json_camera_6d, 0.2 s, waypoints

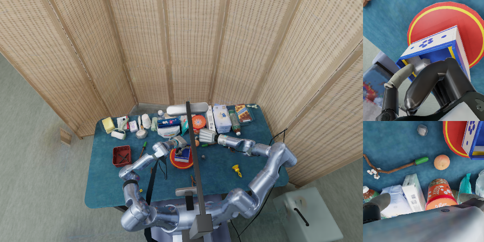R 156 109 1219, 7 25 96, -99 -12 11, 99, tips -13 69 140, -17 156 143, -32 80 99, -43 85 79, -59 88 69. L -12 208 1275, 10 85 51, 60 -46 66, 33, tips 14 92 122, 34 126 144, 27 81 76, 46 85 70, 60 86 57. Camera 1324, -2 -54 -84
{"right": {"position": [0.156, 0.109, 1.219], "rotation": [-0.142, 0.960, -0.240, -0.987, -0.119, 0.107], "gripper": 0.099, "thumb": [-0.013, 0.069, 0.140], "index": [-0.017, 0.156, 0.143], "middle": [-0.032, 0.080, 0.099], "ring": [-0.043, 0.085, 0.079], "little": [-0.059, 0.088, 0.069]}, "left": {"position": [-0.012, 0.208, 1.275], "rotation": [-0.796, -0.243, 0.554, 0.597, -0.462, 0.656], "gripper": 0.033, "thumb": [0.014, 0.092, 0.122], "index": [0.034, 0.126, 0.144], "middle": [0.027, 0.081, 0.076], "ring": [0.046, 0.085, 0.070], "little": [0.060, 0.086, 0.057]}}

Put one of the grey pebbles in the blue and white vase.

{"right": {"position": [0.156, 0.109, 1.219], "rotation": [-0.142, 0.960, -0.240, -0.987, -0.120, 0.107], "gripper": 0.105, "thumb": [-0.013, 0.069, 0.140], "index": [-0.017, 0.156, 0.143], "middle": [-0.032, 0.080, 0.099], "ring": [-0.043, 0.085, 0.079], "little": [-0.059, 0.088, 0.069]}, "left": {"position": [-0.012, 0.208, 1.275], "rotation": [-0.797, -0.244, 0.553, 0.597, -0.462, 0.656], "gripper": 0.049, "thumb": [0.015, 0.090, 0.124], "index": [0.034, 0.130, 0.144], "middle": [0.027, 0.081, 0.076], "ring": [0.046, 0.085, 0.070], "little": [0.060, 0.086, 0.057]}}
